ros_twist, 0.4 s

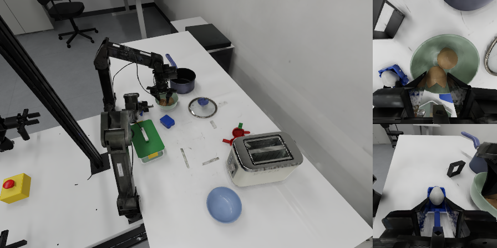R 174 237 32, 31 78 -55, 95 -31 9, 34. L 302 203 51, -1 -8 -100, 81 -58 3, 48. Camera 123 -568 798, 24 58 -78, 92 -39 0

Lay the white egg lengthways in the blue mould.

right_twist: {linear: {x: 0.001, y: 0.003, z: 0.007}, angular: {x: 0.03, y: -0.01, z: 0.00}}
right_gripper: {position: 0.048}
left_twist: {linear: {x: 0.000, y: 0.000, z: 0.000}, angular: {x: 0.00, y: 0.01, z: 0.00}}
left_gripper: {position: 0.061}
